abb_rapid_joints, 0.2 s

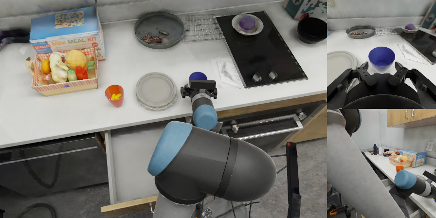R joints -227 -59 118 -206 -76 -9, 602 -359 51, 73 -42 -53, -50 -86 0, 85. Camera 129 55 891, 45 -24 -86, -47 -88 0
MoveAbsJ [-227.0,-58.6,118.4,-206.3,-75.8,-9.0], vmax, fine, tool0;
g_MoveTo 84.9;

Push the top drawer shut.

MoveAbsJ [-227.4,-60.8,120.1,-205.9,-75.4,-9.3], vmax, fine, tool0;
g_MoveTo 85.0;
